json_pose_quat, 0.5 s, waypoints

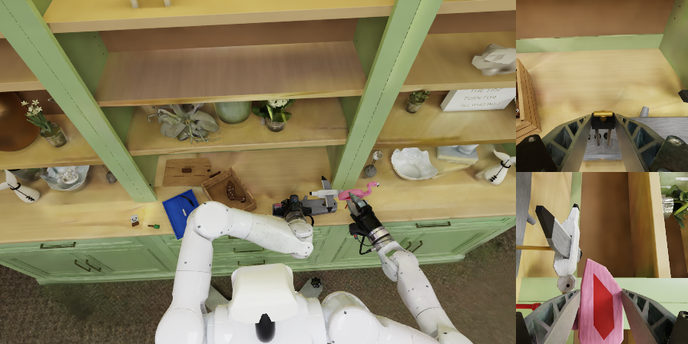R 458 -376 188, 93 36 -3, 3 1 100, 44. L 488 -139 133, 80 -1 -60, -4 -100 -4, 23. Camera -85 4 1265, 54 -2 -84, -7 -100 -2
{"right": {"position": [0.458, -0.376, 0.188], "rotation": [0.390, 0.407, 0.593, 0.575], "gripper": 0.044}, "left": {"position": [0.488, -0.139, 0.133], "rotation": [0.008, -0.893, 0.025, -0.449], "gripper": 0.023}}

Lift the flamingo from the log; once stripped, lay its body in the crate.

{"right": {"gripper": 0.000}, "left": {"position": [0.495, -0.138, 0.133], "rotation": [0.005, -0.884, 0.014, -0.468], "gripper": 0.000}}
